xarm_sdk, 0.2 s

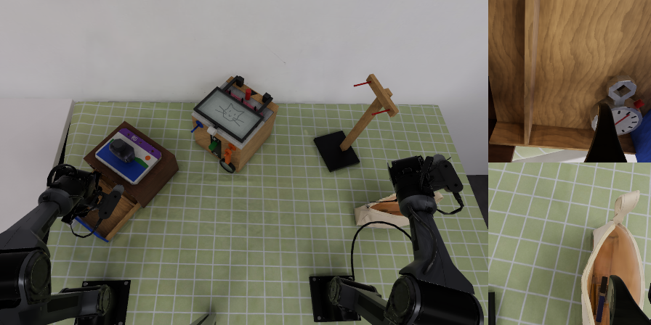R 226 -492 178, 9 -58 -81, -99 -15 0, 23. L 245 371 55, 4 20 -98, -94 34 3, 36. Camera -9 4 851, 44 -8 -90, -2 -100 7
right.set_servo_cartesian([226.4, -491.7, 178.4, 179.8, -36.0, -81.3])
right.set_gripper_position(192)
left.set_servo_cartesian([245.4, 370.5, 55.0, 178.1, 11.9, -110.5])
left.set_gripper_position(308)

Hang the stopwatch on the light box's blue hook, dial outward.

right.set_servo_cartesian([226.4, -491.9, 178.3, 179.8, -36.0, -81.2])
right.set_gripper_position(200)
left.set_servo_cartesian([245.5, 369.7, 39.3, 178.3, 11.9, -110.5])
left.set_gripper_position(307)
